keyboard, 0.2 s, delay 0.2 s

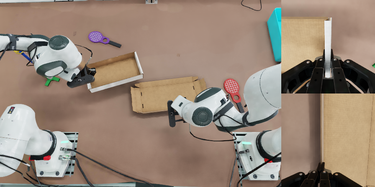R 176 990 251, -5 95 32, -10 -32 94, 3. L -328 929 406, 0 100 0, -96 0 -30, 9. Camera 1036, -4 94 33, 100 4 0

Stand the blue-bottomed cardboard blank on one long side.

R> d1 s21 k2 e1 x3 L> d20 f2 w5 x9
